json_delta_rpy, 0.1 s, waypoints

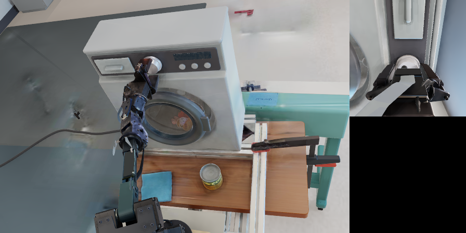R 339 76 425, 100 1 0, 0 0 100, 48. Camera -196 -256 923, 58 34 -74, 23 -94 -26

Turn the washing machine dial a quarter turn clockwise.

{"arm": {"position": {"x": -0.6, "y": 0.8, "z": -0.2}, "rotation": {"roll": 0.1, "pitch": 0.8, "yaw": -0.1}, "grip": 0.84}}
